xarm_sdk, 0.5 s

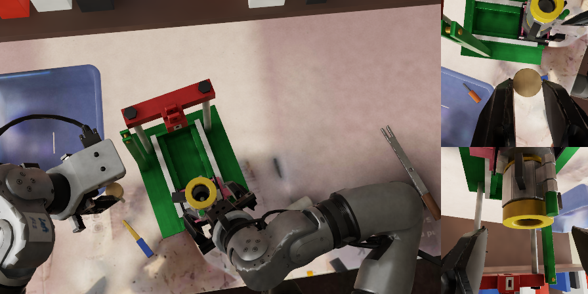R 236 28 148, 59 34 -73, -49 87 0, 71. L 249 163 223, 15 -45 -88, -92 -38 4, 23. Camera 107 22 899, 27 -3 -96, -9 -100 0
right.set_servo_cartesian([235.9, 28.1, 147.6, -179.9, 43.0, -150.4])
right.set_gripper_position(754)
left.set_servo_cartesian([248.7, 162.9, 223.2, 177.5, -28.4, -66.2])
left.set_gripper_position(249)

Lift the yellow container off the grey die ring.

right.set_servo_cartesian([242.4, 31.8, 143.8, -179.8, 43.9, -150.7])
right.set_gripper_position(769)
left.set_servo_cartesian([249.2, 162.0, 224.6, 178.0, -28.5, -66.8])
left.set_gripper_position(0)
